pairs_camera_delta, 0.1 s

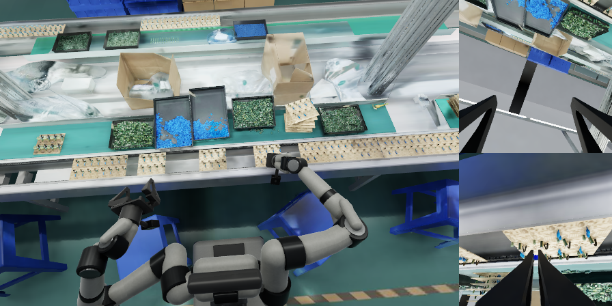R 226 33 1156, 8 -4 100, -99 -11 7, 5. L -286 106 744, -6 -66 75, -92 33 21, 89. Camera 1090, -2 -43 -90

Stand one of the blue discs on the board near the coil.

R: position x=+0 y=+0 z=+0 grip=-2 | L: grip=-1
